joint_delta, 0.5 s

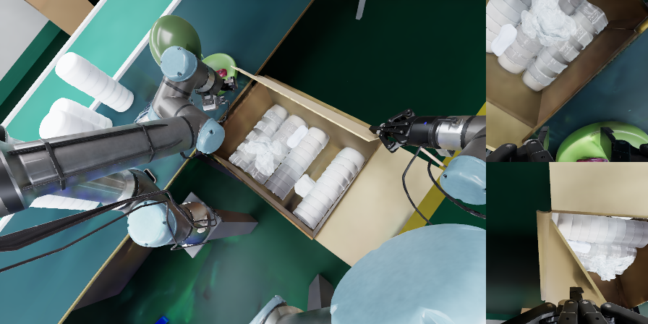R joints 81 -55 104 -125 -44 -111, 596 -32 17, -6 73 -68, -99 -10 -3, 0. L joints 88 -87 137 -157 -75 -40, 451 457 72, 28 25 -93, -65 76 1, 64. Camera 263 -49 698, 3 40 -92, 60 -74 -31

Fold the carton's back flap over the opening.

L508566479455497502439
